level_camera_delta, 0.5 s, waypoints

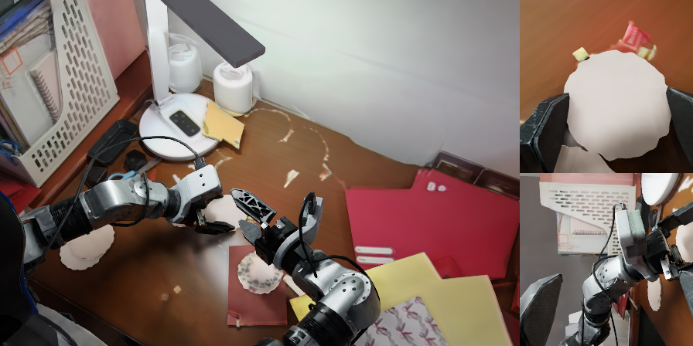R -29 619 370, -69 7 72, 8 100 -3, 82. L -66 749 444, 74 63 23, 30 0 -95, 65. Camera 759, 0 82 58, 100 0 0

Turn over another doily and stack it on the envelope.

R494494516500497513500 L455408511494491443489
